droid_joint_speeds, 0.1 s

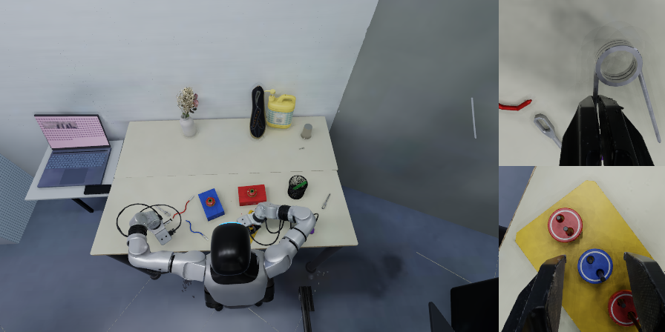R joints -78 -56 93 -12 36 17 46, 206 -42 33, -22 45 -86, 91 41 -2, 36. L joints -55 94 -67 20 33 -57 -37, 223 344 53, 12 5 -99, -57 82 -3, 2. Camera -195 -49 1213, 54 -1 -84, -5 -100 -1

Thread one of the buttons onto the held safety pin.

[0.06, 0.06, 0.02, 0.14, -0.05, -0.09, 0.00, 0.56, 0.00, 0.41, 0.17, -0.44, 0.63, -0.10, 0.91, 1.00]
